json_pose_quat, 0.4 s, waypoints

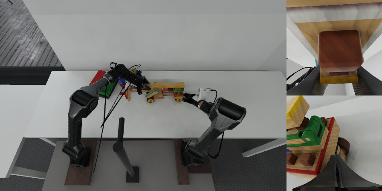R 351 -318 82, 79 42 -44, 26 -89 -38, 0. L 379 -71 139, 4 -73 -68, 100 4 1, 31. Camera -175 -37 889, 54 0 -84, 0 -100 0
{"right": {"position": [0.351, -0.318, 0.082], "rotation": [0.236, -0.850, -0.023, -0.471], "gripper": 0.000}, "left": {"position": [0.379, -0.071, 0.139], "rotation": [0.294, 0.637, 0.659, -0.273], "gripper": 0.031}}

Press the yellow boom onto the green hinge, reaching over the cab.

{"left": {"position": [0.378, -0.075, 0.139], "rotation": [0.296, 0.634, 0.661, -0.272], "gripper": 0.000}}
